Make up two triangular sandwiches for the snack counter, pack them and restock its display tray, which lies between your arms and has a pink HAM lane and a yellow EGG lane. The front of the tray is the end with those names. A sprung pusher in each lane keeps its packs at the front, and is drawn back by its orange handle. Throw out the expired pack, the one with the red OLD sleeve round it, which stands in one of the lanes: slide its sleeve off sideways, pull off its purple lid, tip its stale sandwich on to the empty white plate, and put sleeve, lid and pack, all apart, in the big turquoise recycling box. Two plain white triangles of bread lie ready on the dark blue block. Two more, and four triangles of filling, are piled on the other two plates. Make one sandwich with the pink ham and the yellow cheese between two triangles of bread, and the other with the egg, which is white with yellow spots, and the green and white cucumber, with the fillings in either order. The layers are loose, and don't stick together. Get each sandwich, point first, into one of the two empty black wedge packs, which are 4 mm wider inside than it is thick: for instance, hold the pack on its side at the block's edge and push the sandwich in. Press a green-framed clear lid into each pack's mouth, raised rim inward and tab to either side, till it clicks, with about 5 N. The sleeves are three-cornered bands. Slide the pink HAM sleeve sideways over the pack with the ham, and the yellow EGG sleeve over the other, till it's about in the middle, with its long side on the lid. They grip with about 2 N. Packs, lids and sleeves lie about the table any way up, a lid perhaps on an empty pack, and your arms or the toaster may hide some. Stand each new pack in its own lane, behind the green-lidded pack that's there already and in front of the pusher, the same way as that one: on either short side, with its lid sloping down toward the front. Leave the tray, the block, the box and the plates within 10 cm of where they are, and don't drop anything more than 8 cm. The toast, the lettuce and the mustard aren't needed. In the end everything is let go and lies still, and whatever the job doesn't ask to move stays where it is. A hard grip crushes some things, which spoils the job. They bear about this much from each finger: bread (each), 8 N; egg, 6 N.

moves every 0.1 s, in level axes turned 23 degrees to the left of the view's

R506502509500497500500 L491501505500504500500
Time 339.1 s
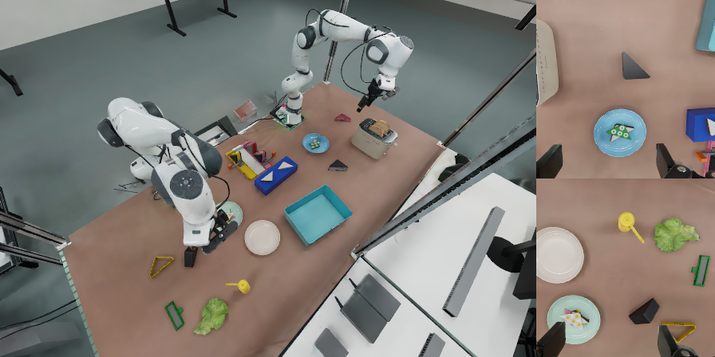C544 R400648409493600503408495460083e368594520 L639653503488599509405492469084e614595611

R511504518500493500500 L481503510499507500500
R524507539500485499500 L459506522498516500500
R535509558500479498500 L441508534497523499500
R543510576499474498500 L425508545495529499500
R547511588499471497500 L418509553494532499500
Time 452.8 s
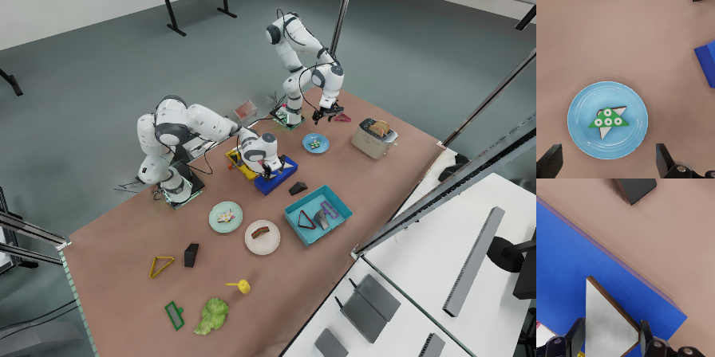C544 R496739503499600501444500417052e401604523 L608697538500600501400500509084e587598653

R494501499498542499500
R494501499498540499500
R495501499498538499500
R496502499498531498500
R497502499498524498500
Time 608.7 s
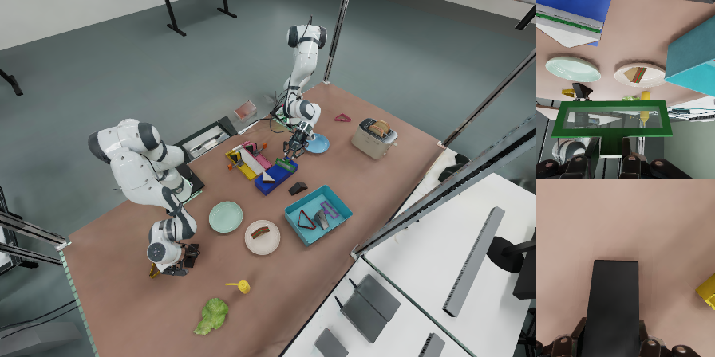C544 R356754440510597520411500546045e359600505 L522696492425539447561512422022e601595608

R500501503
R500501503
R500501503
R500501503
R500501503
R500501503
R499501503
R499501502
R499501502
R499501502
R499501502
R499501502
R499501502
R499501502
R499501502
R499501502
R499501502
R499501502
R499501502
R499501502
R499501502
R499501502 L499501501e500500500
R499501502 L498502502500501499490e499500499
R499501501 L496503504501502498490e499500499
R499501501 L494505506502503498490e498501499
R499501501 L491508509502505496490e497501498
R499501501 L489510511503507495490e495501498
R499501501 L487512513505508494490e494502497
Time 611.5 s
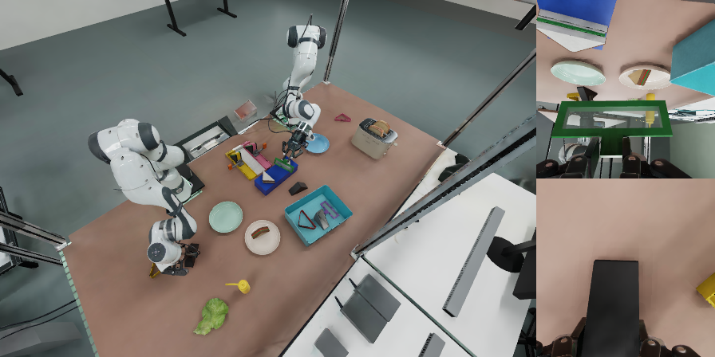C544 R356754441510597520411500546045e359600505 L520697494423541450558510419022e600595608

R499501501 L487514513506508494490e493502497
R499501501 L486514513506508493490e492502497
R499501501 L486514512505508492490e491502497
R499501501 L486514511505508491490e491502496
R499501501 L486514510504507490490e490503497
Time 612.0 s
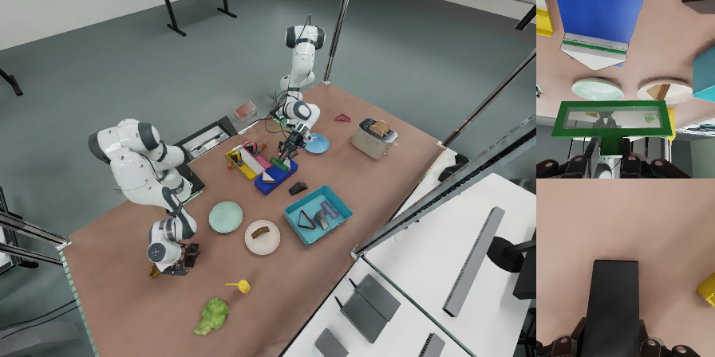C544 R356754441510597520411500546045e359600505 L516701500422548460550511414022e598596608

R499501501 L488514509504507489490e489503497
R499501501 L488513508503507488490e488503498
R499501501 L489511506503506488490e487503499
R499501501 L490510504502506488490e487503500
R499501501 L491508503501505488490e486502501
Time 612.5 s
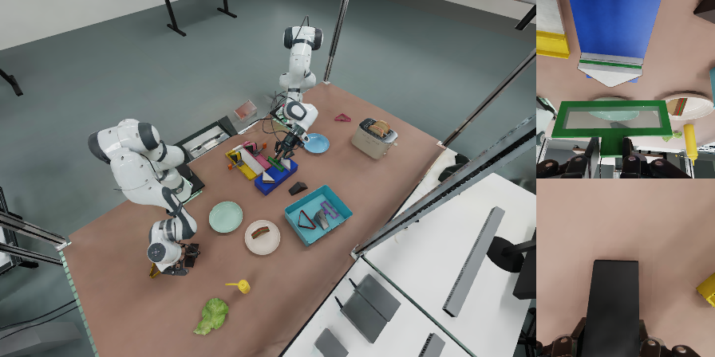C544 R356754441510597520411500546045e359600505 L511705505424559471541509409022e595596609

R499501501 L492506502500505488490e487502502
R499501501 L492504501499504488490e487502503
R499501501 L492502499499503489490e488502503
R499501501 L493501498498503490490e488502503
R499501501 L494500497498502491490e489502503
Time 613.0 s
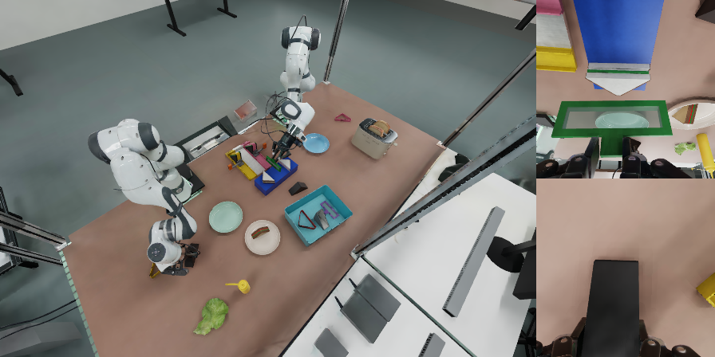C544 R356754441510597520411500546045e359600505 L508706508429566476536504407022e592596610

R499501501 L496500495498501492490e490502503
R499501501 L497499494498501493490e491502502
R499501501 L498499494498500494490e493501501
R499501501 L499499493499499495490e494501500
R499501501 L500499493499499496490
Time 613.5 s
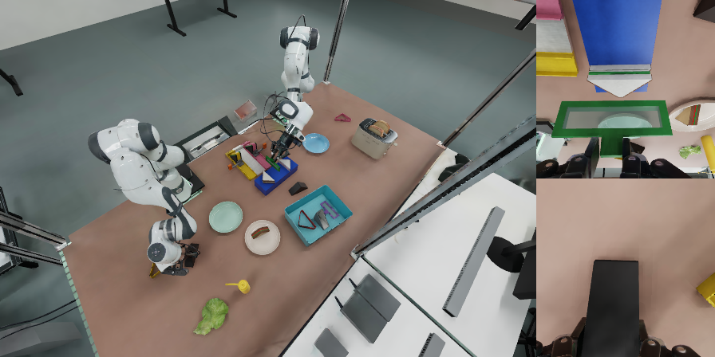C544 R356754441510597520411500546045e359600505 L507706509431569477533502406022e591596611

R499501501 L500499493499499497490
R499501501 L500499492499499497490
R499501501 L500499493499499497490
R499501501 L499500494499498497490
R499501501 L499500496
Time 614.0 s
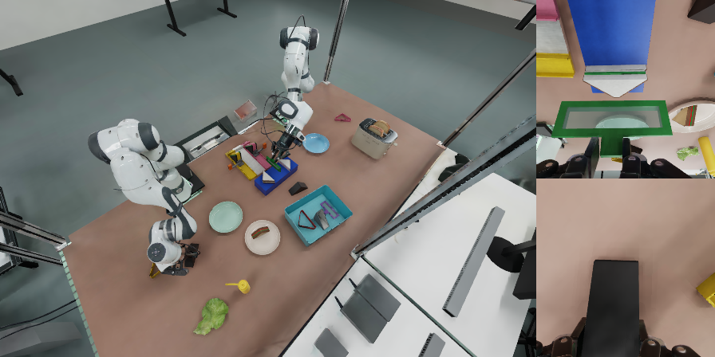C544 R356754441510597520411500546045e359600505 L507706507433570476534501406022e590597611

R499501501 L499501498
R499501501
R499501501
R499501501
R499501501
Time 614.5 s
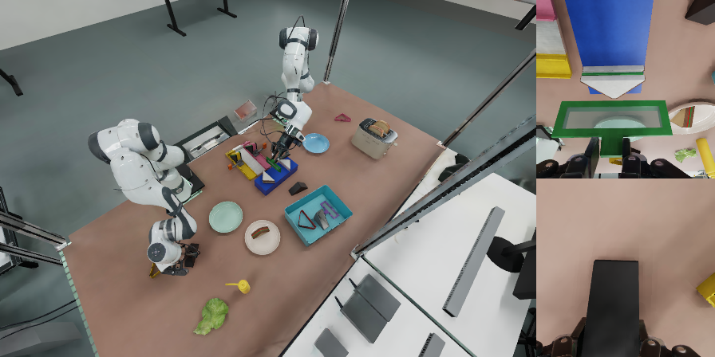C544 R356754441510597520411500546045e359600506 L507706506434571475535500406022e589597611

R499501501
R499501501
R499495501 L500510501
R499489501 L500520501
R499475501 L499536501
R499461501 L497548500
R498446498 L494550499
R497432493497500501490 L492546497
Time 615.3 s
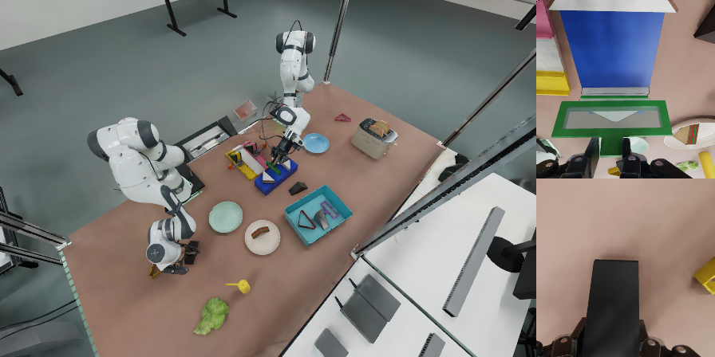C544 R357750443512596524411499546045e359599508 L508719508435572476536501407022e583600608

R502428495499503501490 L491534495498502502490
R507430500502506502490 L491524493498502503490
R524444509510514502490 L493513494498502503490
R539457516517520502490 L495506494498501503490
R557471521524526502490 L496500495498501504490
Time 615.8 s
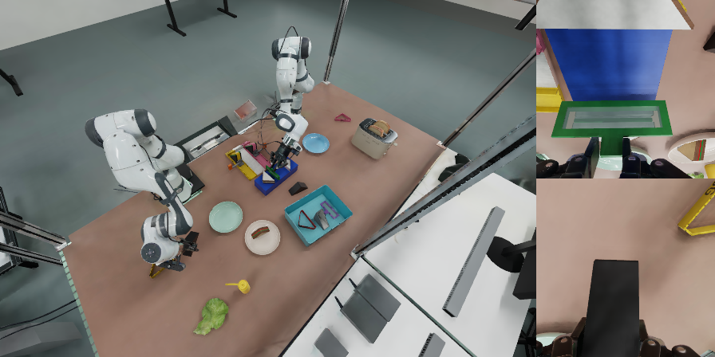C544 R362734448515593534417493556045e359595518 L506728507436573477535501406022e576604604

R570480523528531500490 L496498497498501504490
R577486522530533499490 L497498498498501504490
R578490521532534499490 L497498498498501504490
R577492520533535499490 L498499498498501503490
R577492520533535499490
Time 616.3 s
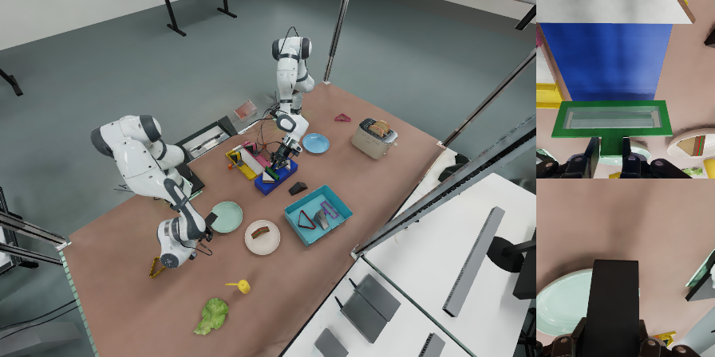C544 R393729463539570561449462577045e362598509 L506727506434571476535501406022e576604603

R576491520534535499490
R576490521534535499490
R576490523534535500490
R576491526534535500490
R575491530534535500490
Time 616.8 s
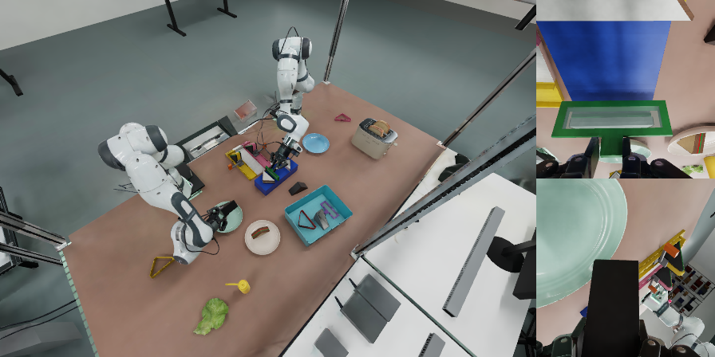C544 R422728473569538562481428566045e365603499 L505727506433570476535500406022e576604603

R575491532534535500490
R573491533534535501490
R572492533534535502490
R570495532533534503490
R568499533533533503490
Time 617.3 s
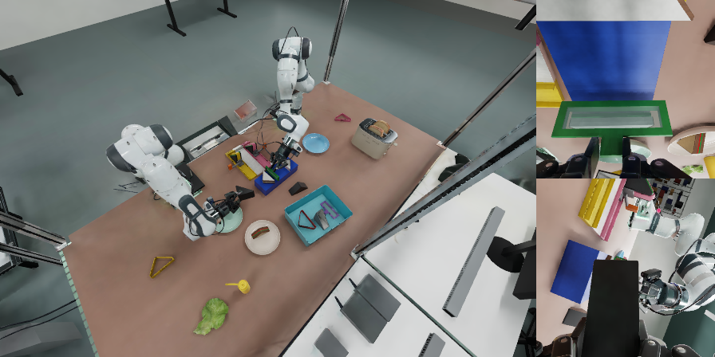C544 R452724485593510536499404529045e370605498 L505727506433570476535500406022e576604603

R558505530528528504490
R549510527524523504490
R532518518516515504490
R521524510509509504490
R512529502504505504490
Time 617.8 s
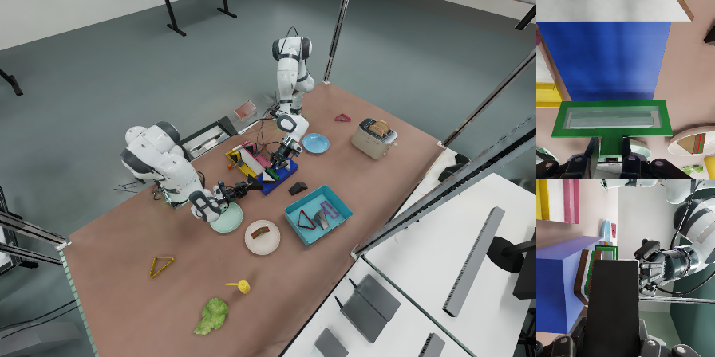C544 R468728495599504515504400502045e377608496 L505727506433571476535500406022e576604603

R509532498501504503490
R510531496498502503490
R511530497497501503490
R510525497497500503490
R508519497497500503490
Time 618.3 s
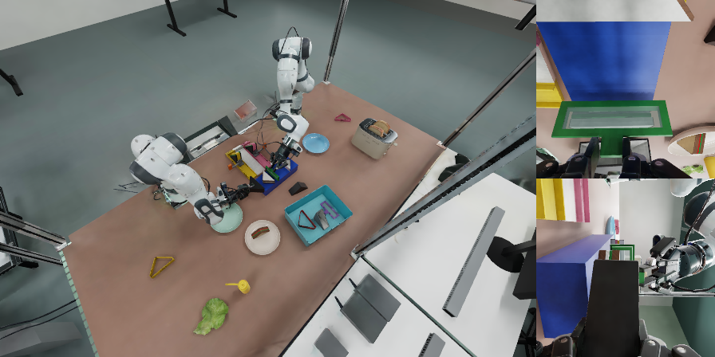C544 R471736495599504513504400499045e380615488 L505727506433571476535500406022e576604603

R505513497496500503490
R503508497496500503490
R502505497496500503490
R501504497496500503490
R501504497496500503490
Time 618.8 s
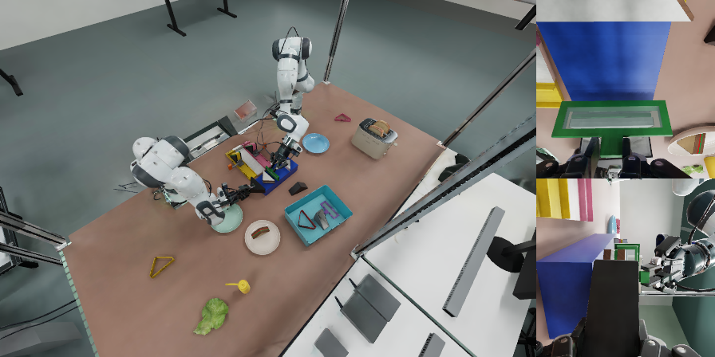C544 R472738495599504512504400499045e381617486 L505727506433571476535500406022e576604603

R501503498496500503490
R500502498497500503490
hold
R498497498
R498496498
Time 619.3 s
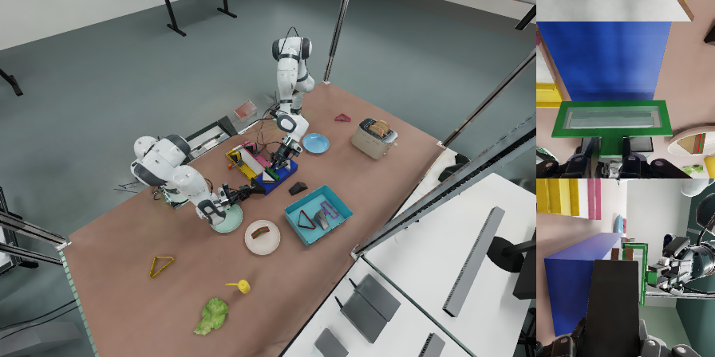C544 R472739494599507512506400502045e382617487 L505727506433571476535500406022e576604603

R498495499
R498496501
R498498502
R498499504
R498500503
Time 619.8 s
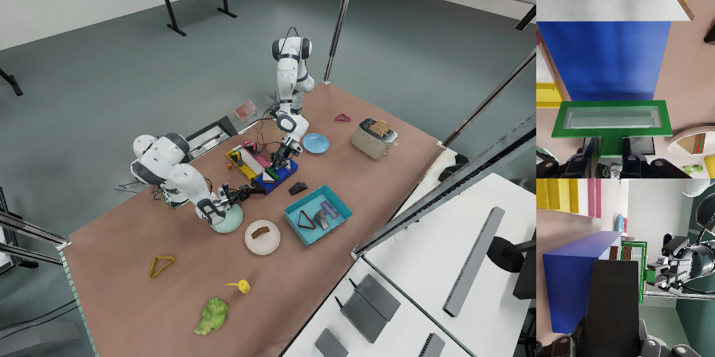C544 R472739494599507512507400503045e382616488 L505727506433571476535500406022e576604603

R499500502
hold
hold
hold
hold
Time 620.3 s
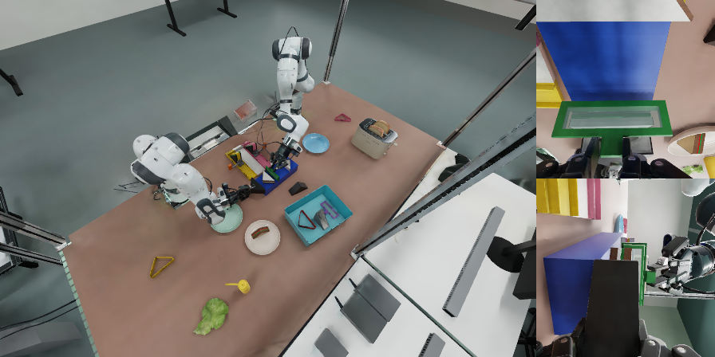C544 R472739494599507512507400502045e382616488 L505727506434571476535500406022e576604603

R501499500 L499501501
R502500501 L499502501
R504502502 L498503501
R505503504 L497505501
R507504505 L496506500
R508505506 L495507500
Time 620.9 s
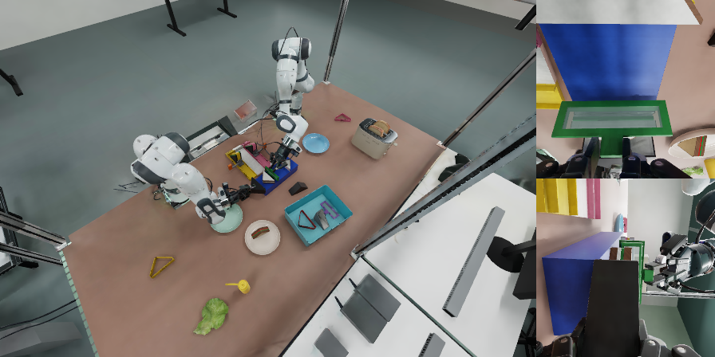C544 R472739495599507512507400502045e382616488 L505729507434571476535501406022e575605603

R508505506 L495506499
R507506505 L495505499
R506506503 L496503499
R505506502 L497502499
R504506502 L498500499
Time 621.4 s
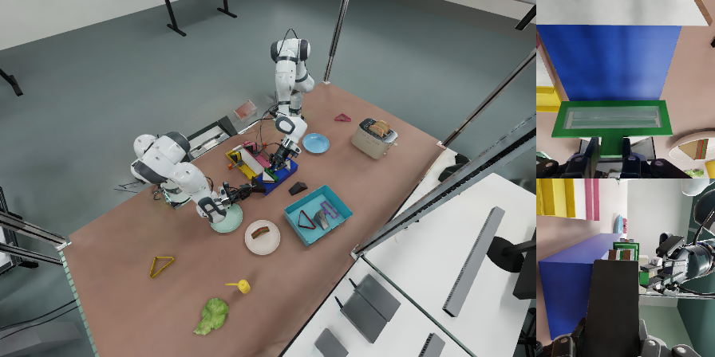C544 R473739496599507512507400502045e383616488 L504730507434571475536501407022e573605603

R504506502 L498500500
R504506502 L498499500
R504506501 L498499500
R503506501
R502506499
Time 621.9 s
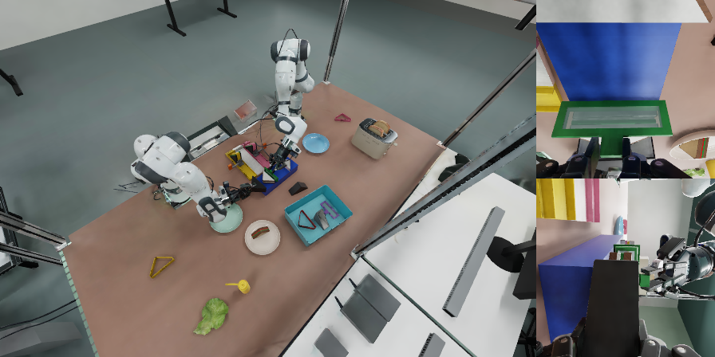C544 R474739496599508513507400502045e383616488 L504730507434571475535500406022e573606603

R502505498
R502504497
R501502498
hold
hold
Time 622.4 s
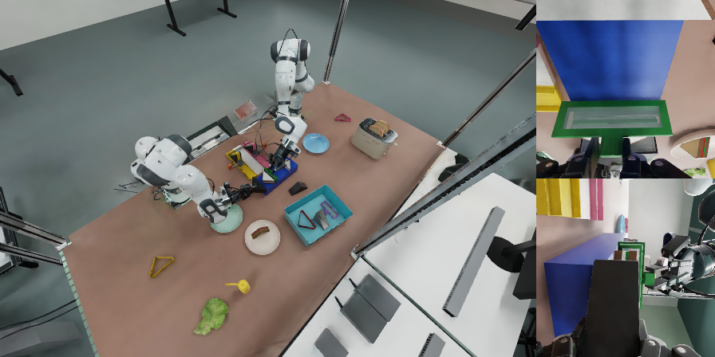C544 R474741496599507512507400502045e384618486 L503730507434571476535500406022e573606602

R500498500
R500497501
R500497501
R500497501
R500497501
R500497501
R500497501
R500497501 L500500500
R500497501 L499501500
R500497501 L498501500
R500497501 L497502499
R500498501 L496503499
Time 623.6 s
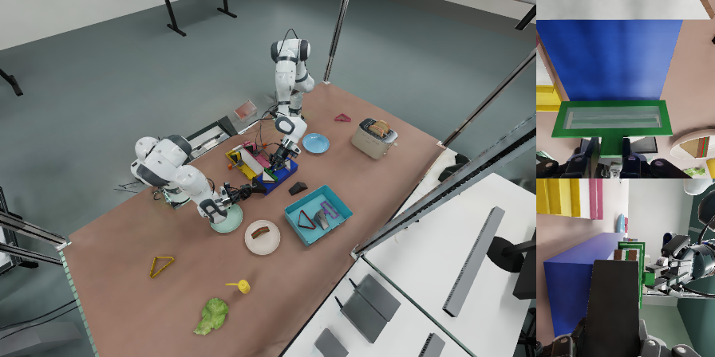C544 R474741496599507512507400502045e384618486 L503730507434571475535500406022e573606602

R500498501 L496504498
R500498501 L495504497
R500498501 L494504497
R500498501 L492503496
R500498501 L491503496
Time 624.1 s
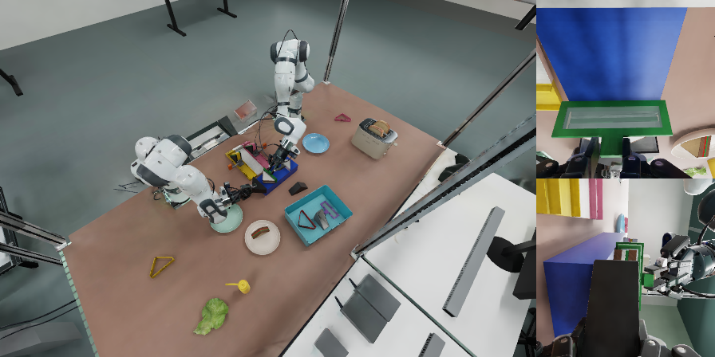C544 R474741496599507512507400502045e384618486 L501731506433570475534500406022e572606602

R500498501 L491502496
R500498501 L491502496
R500498501 L491502496
R500498501 L491502496
L493502497
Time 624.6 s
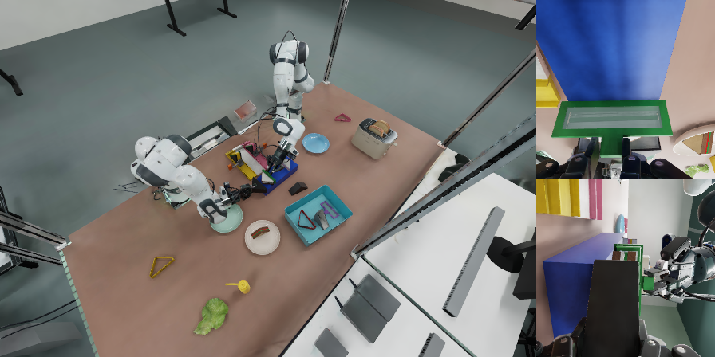C544 R474740496599507512507400502045e383618486 L499731505433570476533499406022e571608601

L494503497
L496503498
L498503499
L498503499
L499503500
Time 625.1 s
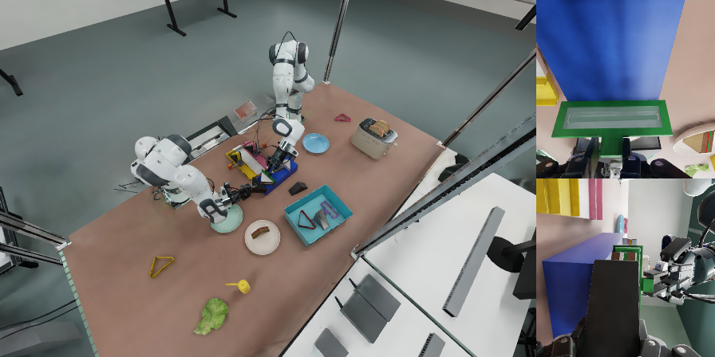C544 R474740496599507512507400502045e383618486 L498731504433570475533499406022e570608601

L499503500
L499502500
L499502500
hold
L500502501
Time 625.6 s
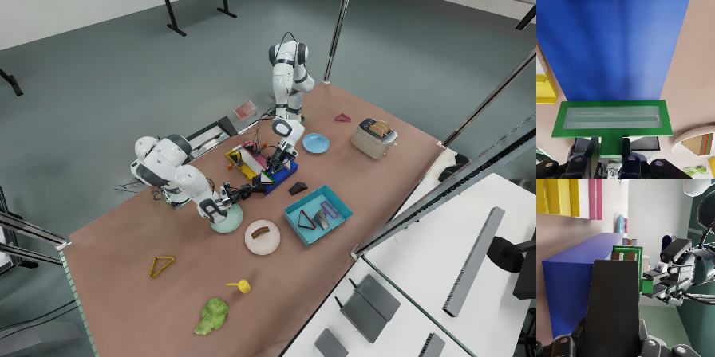C544 R474740496599507512507400502045e383618486 L497731504433570475535501406022e570608601

L501502502
L501501502
L501501502
L501501502
L500501501
L499502501
L497502500
L495502499
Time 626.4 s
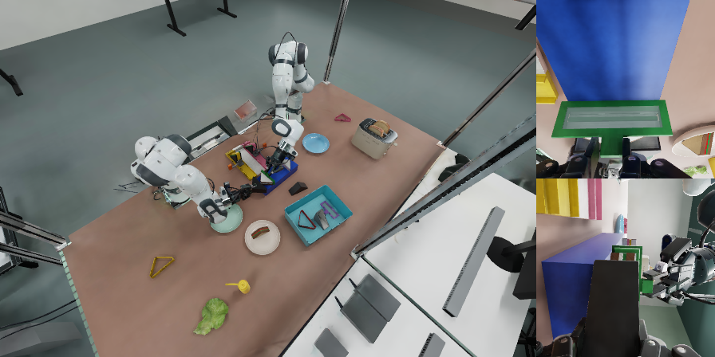C544 R475740496599507512507400502045e383618486 L497731504433570475535500406022e569608601

L494502498
L492502497
L492502496
L492502495
L492502495
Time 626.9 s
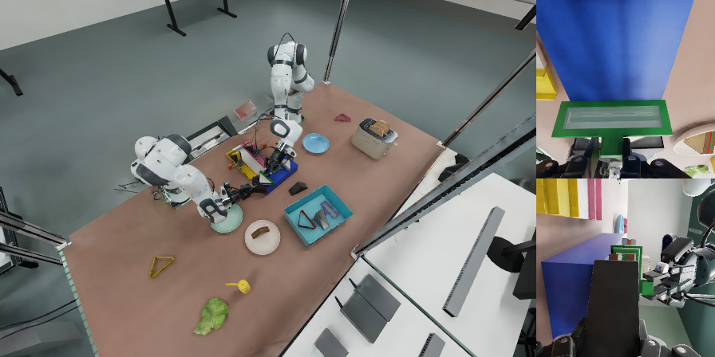C544 R474740496599507512507400502045e383617487 L494731504433570475535500406022e568609601

L492502495
L492502495
L492502495
L492502495
L493501495
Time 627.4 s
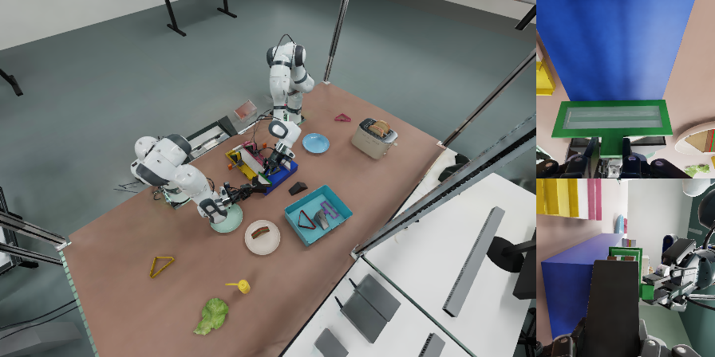C544 R474740496599507512507400502045e383617487 L491731503433570475535500406022e566611600

L496501496
L498501497
L499502497
L500502498
L500501498
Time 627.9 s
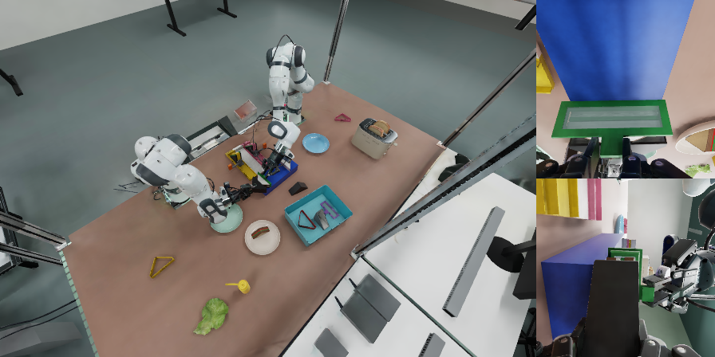C544 R474740496599507512507400502045e383617487 L490731502433570475535500406022e566611600

L501501498
L501501498
L501501498
L501501498
L501501498
L502501498
L502502499
L502501499
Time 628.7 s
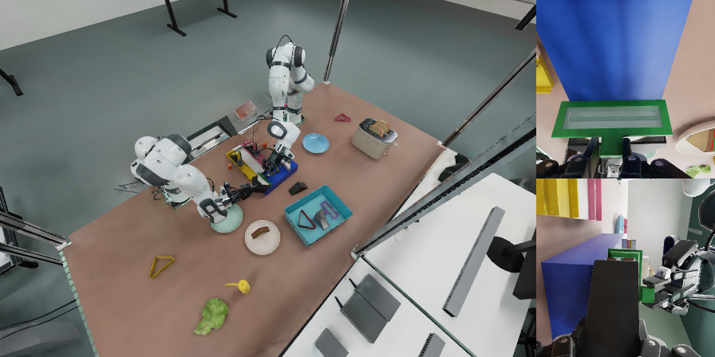C544 R474740496599507512507400502045e383617487 L490731502433571476535500406022e565611600

L502501499
L502501499
L502501499
L502501499
L501501499
L500501499
L498501498
L495501498
L493501497
L491502497
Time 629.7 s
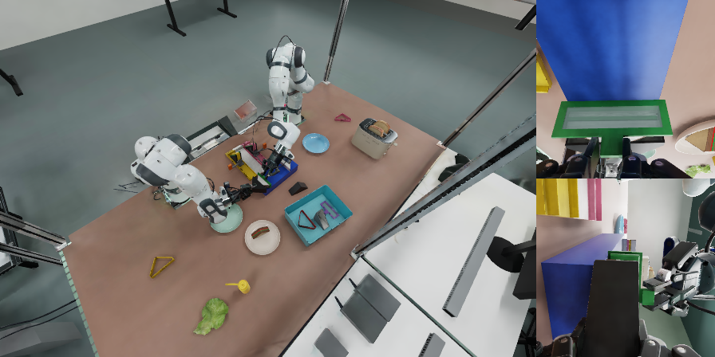C544 R474740496599507512507400502045e383617487 L489731501433570475535500406022e565612599

L489502497
L488502497
L487502498
L487502499
L487502499
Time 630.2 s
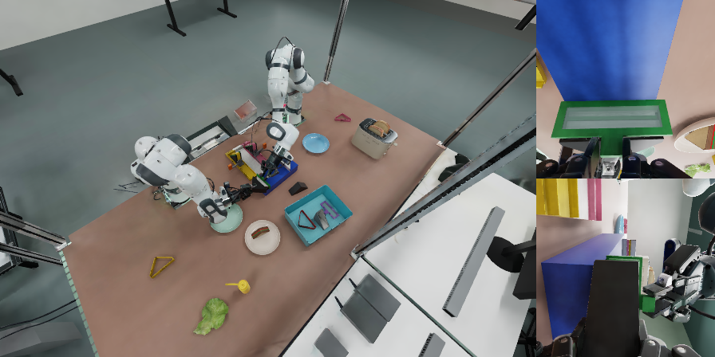C544 R474740496599507512507400502045e383617487 L487731499434570475535500406022e564613599

L487502499
L487502500
L488502501
L490502502
L491502502
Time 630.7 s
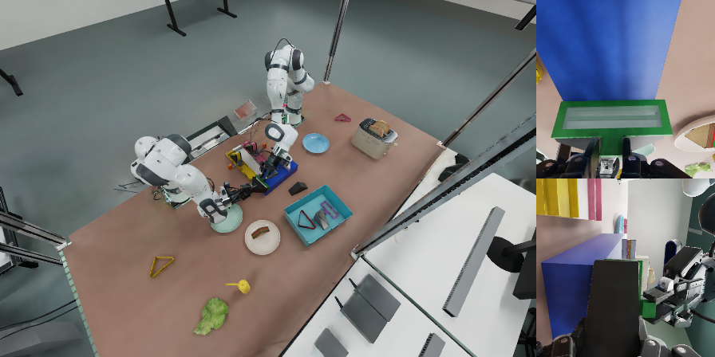C544 R474740496599507512507400502045e383617487 L485731498434570475535500406022e563614598

L493502503
L493502503
L494502504
L494502504
L494502504
L494502504
L494502504
L494502504
L494502504
L494502504
L494502504
L494502504
L494502504
R500499500 L495500504500501500490
R500498500500500499490 L496499505500502501490
R499496500501500498490 L498496506500503503490
R499494500501500497490 L501493507499503504490
R499491500501500496490 L503490509499504506490
R499489499501500495490 L506486510498505508490
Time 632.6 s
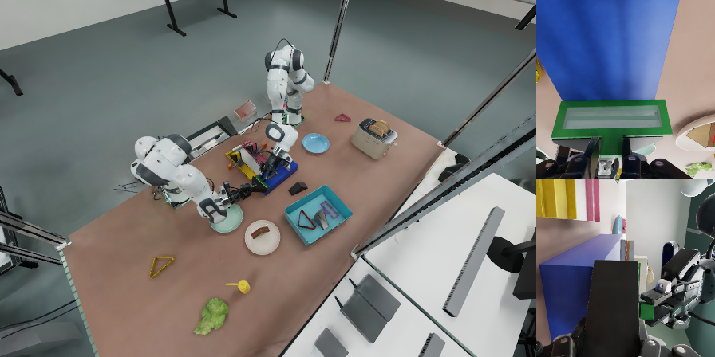C544 R474740496599506512506400501045e383617487 L485731498433570476534500406022e563615598

R499488498501500494490 L508483512497505510490
R499488497501500494490 L510479514497505511490
R499488497501500494490 L511477515497505510490
R499489496502500495490 L510475515497504510490
R498491495501501495490 L509476514498503509490
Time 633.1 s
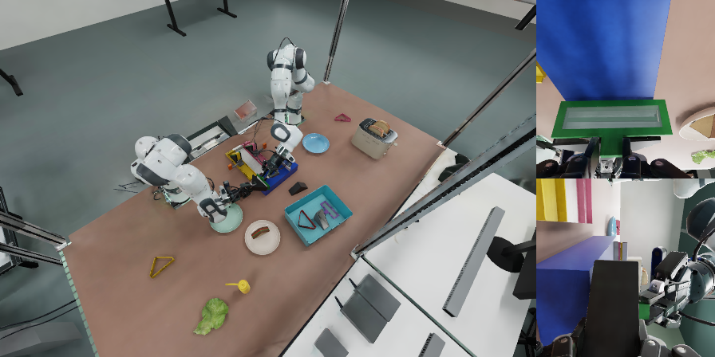C544 R475737497599503513503400501045e384617487 L487730499427565478529500404022e565613597

R496493494501501496490 L507478513498502508490
R496495493501501497490 L505479512499502507490
R495496492501501497490 L504480511499501507490
R495497491 L503481510499501506490
R495498491 L503482510499500506490
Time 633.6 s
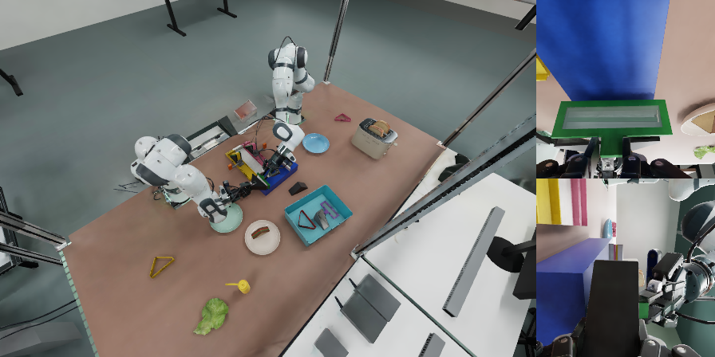C544 R475736498599501514501400500045e383617487 L488728499425563479527501404022e567612597

R496499491 L503484510499500505490
R498500493 L503484511499500505490
R499506496 L500482510499501505490
R500508500 L497480508499501505490
R501508502 L497483505499500504490
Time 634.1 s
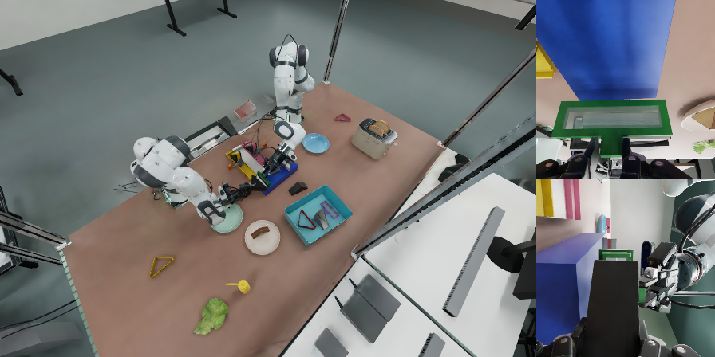C544 R474734496599498512498400499045e381618486 L489725501423560479527501404022e569610598

R501507501 L497490503
R501505500 L498498501
R502504499 L498504500
R502503498 L498506498
R502503498 L499505497
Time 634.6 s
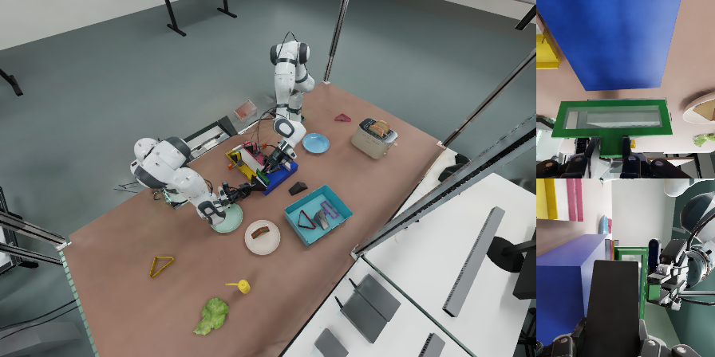C544 R474735496599499512499400499045e382618485 L489723503422558479527501404022e571608599

R502502499 L499505496
R502501500 L499505496
R502500501 L499505496
R501500502 L498504497
R501500502 L498503497
